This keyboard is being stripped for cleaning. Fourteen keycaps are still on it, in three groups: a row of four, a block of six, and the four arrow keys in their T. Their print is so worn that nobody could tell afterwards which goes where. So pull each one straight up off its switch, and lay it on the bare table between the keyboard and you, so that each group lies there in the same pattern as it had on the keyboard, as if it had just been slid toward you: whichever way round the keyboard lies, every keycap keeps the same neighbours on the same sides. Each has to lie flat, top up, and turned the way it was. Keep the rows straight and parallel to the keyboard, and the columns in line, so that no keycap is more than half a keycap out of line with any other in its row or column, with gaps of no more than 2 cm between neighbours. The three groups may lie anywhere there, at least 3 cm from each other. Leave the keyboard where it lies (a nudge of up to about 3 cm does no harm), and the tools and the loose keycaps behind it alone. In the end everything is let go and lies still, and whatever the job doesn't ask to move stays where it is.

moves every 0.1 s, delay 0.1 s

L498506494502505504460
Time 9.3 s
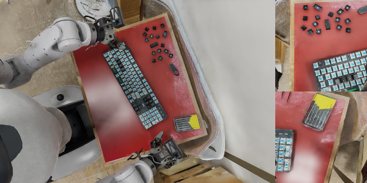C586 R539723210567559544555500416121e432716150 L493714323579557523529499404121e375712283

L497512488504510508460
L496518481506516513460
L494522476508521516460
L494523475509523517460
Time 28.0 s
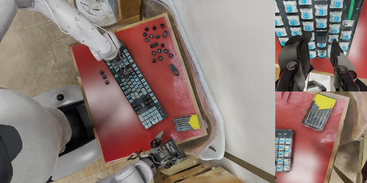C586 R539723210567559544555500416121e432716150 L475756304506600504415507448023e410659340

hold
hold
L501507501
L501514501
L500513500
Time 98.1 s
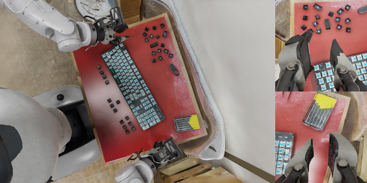C586 R539723210567559544556500417020e479659111 L493714323579557523529499404023e375655346

hold
hold
hold
hold
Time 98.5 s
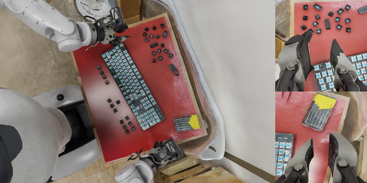C586 R539723210567559544555500417020e479659111 L493714323579557523529499404023e375655346

hold
hold
hold
hold
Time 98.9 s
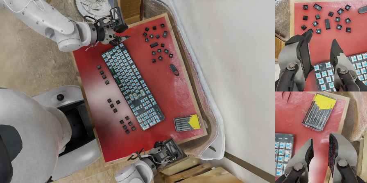C586 R539723210567559544555500417020e479659111 L493714323579557523529499404023e375655346

hold
hold
hold
hold
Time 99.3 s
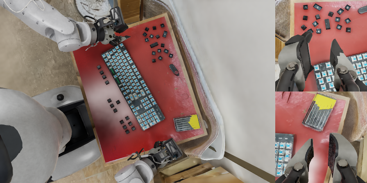C586 R539723210567559544555500417020e479659111 L493714323579557523529499404023e375655346

done
